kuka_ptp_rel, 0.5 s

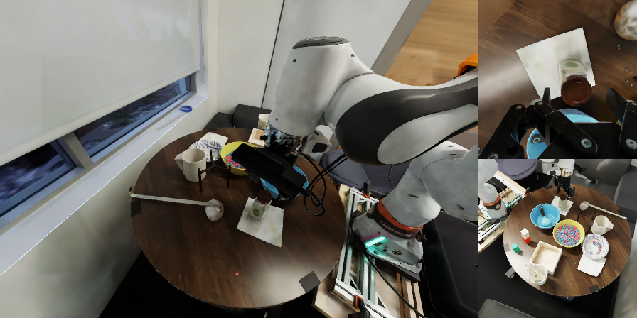R joints 8 -12 29 -137 6 127 125, 376 281 116, 0 0 -100, 100 -6 0, 75. Camera 312 572 468, 38 -66 -65, -81 -57 12

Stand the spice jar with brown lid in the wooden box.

PTP_REL {A1 -0.40, A2 2.24, A3 0.71, A4 -1.47, A5 -1.00, A6 3.51, A7 0.86}
